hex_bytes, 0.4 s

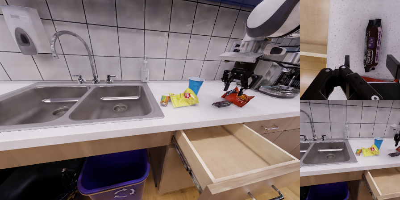R 424 160 442, 1 100 -1, -33 1 94, 63. Camera 441, 2 46 89, 100 -5 0

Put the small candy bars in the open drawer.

8017F17F78067FB7E546A
